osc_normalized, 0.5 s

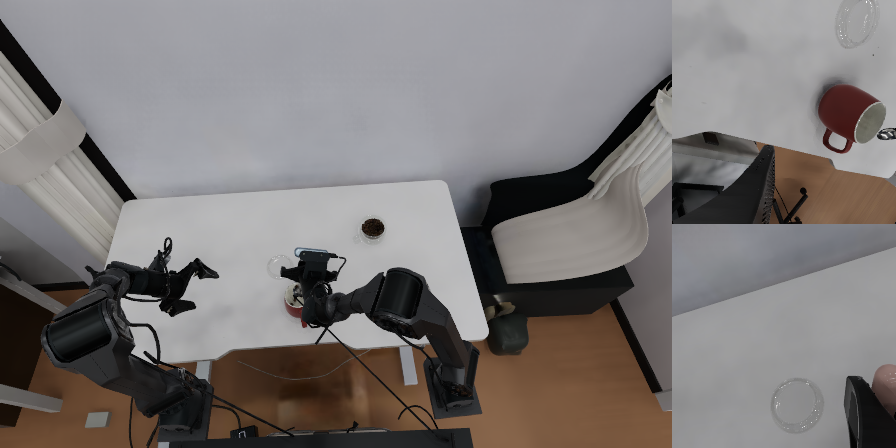R 324 17 220, 86 16 -49, 0 -95 -33, 9. L 257 285 222, 22 -53 -82, 50 -66 56, 99. Camera -163 -49 1139, 54 -2 -84, -7 -100 -2

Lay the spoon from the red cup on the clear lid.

[0.005, 0.004, 0.000, 0.011, 0.010, -0.001, 1.00, 0.000, 0.000, 0.000, 0.000, 0.000, 0.000, -1.00]
